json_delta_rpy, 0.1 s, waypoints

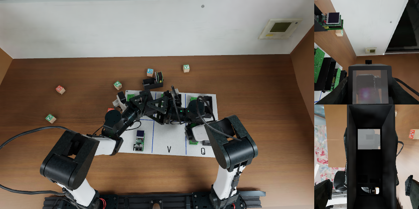R 339 15 175, 17 98 4, -1 5 -100, 93. L 394 32 173, 76 -65 -3, 0 -4 100, 40. Camera -6 -3 899, 45 -2 -89, -3 -100 0

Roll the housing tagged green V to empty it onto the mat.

{"right": {"position": {"x": 1.6, "y": -1.3, "z": -0.8}, "rotation": {"roll": 0.0, "pitch": 0.0, "yaw": -0.1}, "grip": 0.33}, "left": {"position": {"x": 0.2, "y": -0.4, "z": -0.8}, "rotation": {"roll": 0.2, "pitch": 0.0, "yaw": 0.6}, "grip": 0.28}}
